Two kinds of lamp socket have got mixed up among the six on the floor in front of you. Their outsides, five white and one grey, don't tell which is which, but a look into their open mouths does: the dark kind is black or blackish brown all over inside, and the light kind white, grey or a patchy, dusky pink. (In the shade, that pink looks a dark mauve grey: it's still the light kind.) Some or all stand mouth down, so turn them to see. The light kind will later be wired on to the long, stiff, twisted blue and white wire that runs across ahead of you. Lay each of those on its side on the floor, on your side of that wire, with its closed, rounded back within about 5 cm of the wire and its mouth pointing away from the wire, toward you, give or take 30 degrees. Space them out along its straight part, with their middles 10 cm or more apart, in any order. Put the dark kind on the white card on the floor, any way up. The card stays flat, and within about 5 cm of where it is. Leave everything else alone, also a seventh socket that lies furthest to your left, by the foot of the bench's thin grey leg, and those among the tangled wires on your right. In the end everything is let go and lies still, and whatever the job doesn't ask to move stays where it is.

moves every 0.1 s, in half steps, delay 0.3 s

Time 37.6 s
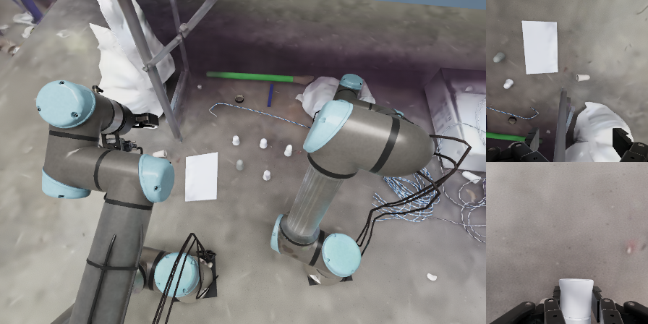C562 R583745403491597479408500540038 L422647359494586550401499489088

R498508501
R500508500
R500508500
R500508500
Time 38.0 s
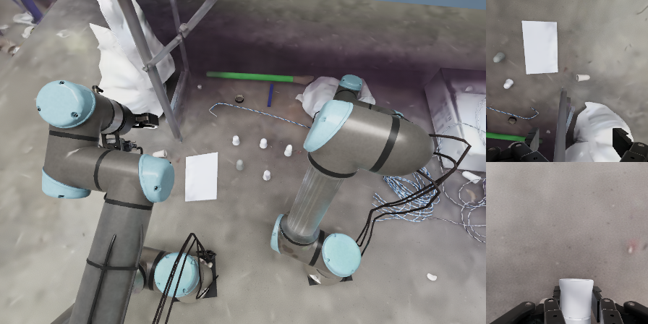C562 R583746403491597479408500540038 L422647359494586550401499489088

R500508500
R500506500
hold
hold
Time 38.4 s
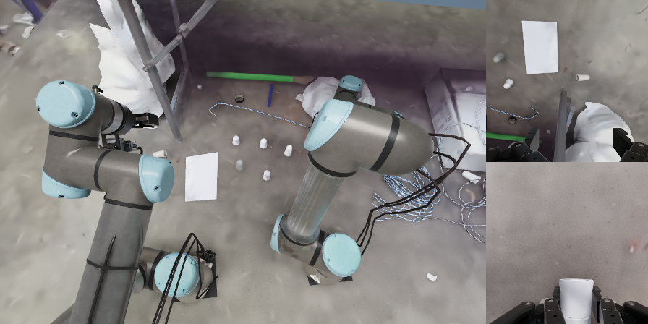C562 R583747403491597479408500540038 L422647359494586550401499489088

hold
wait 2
R498498501500500500529
R498498501500500500529
R500498500500500500529
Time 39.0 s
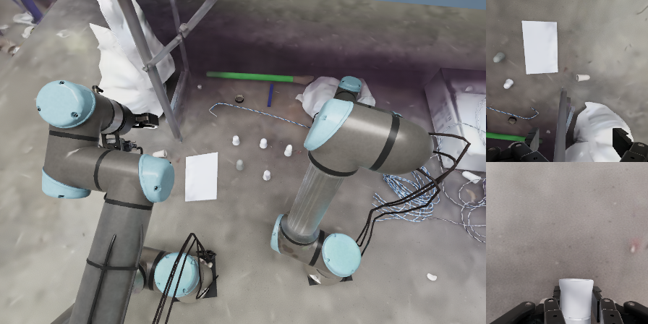C562 R583748403491597479408500540038 L422647359494586550401499489088

R500498500500500500529
R500492500503498501526
R498486501505496502509
R496470502515486503500
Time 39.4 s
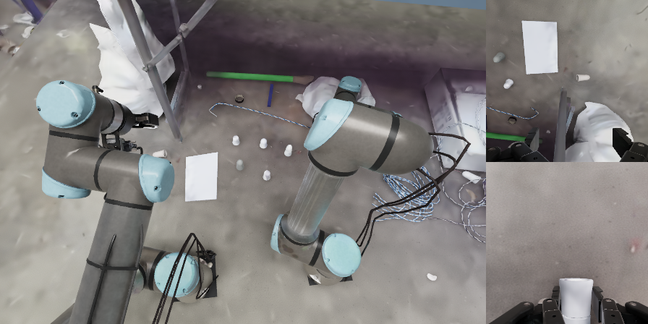C562 R583748403491597479408500540058 L422647359494586550401499489088

R494456501525476505500
R484446499533468507500
R475440495540462508500
R464438492543460509500
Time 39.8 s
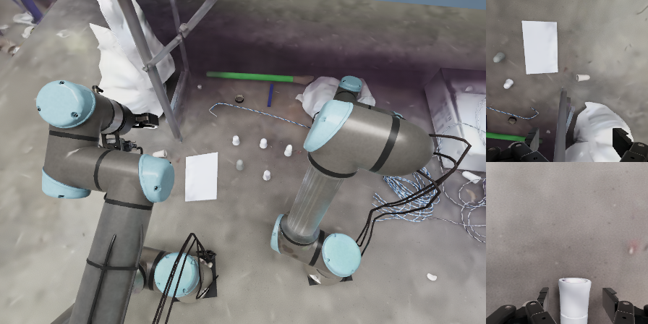C562 R583746403491598482407498536066 L422647359494586550401499489088

R456440489543458509500
R449444489545458508500
R444446489545456508500
R442450488546456510500
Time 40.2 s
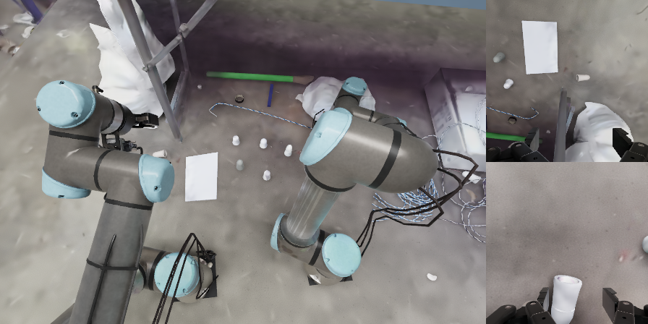C562 R580739402489599497403490520066 L422647359494586550401499489088

R439450487546456510500
R442454488546456510500
R444458489546458510500
R456466489540462508500
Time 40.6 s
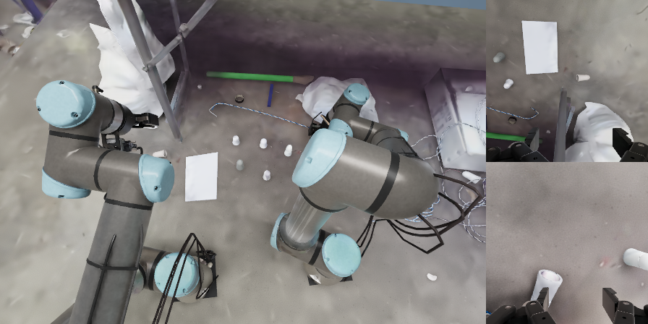C562 R573733401484598513401484500066 L422647359494586550401499489088

R467474493535468506500
R479482495524478503500
R487490498515486503500
R495494498510492502500
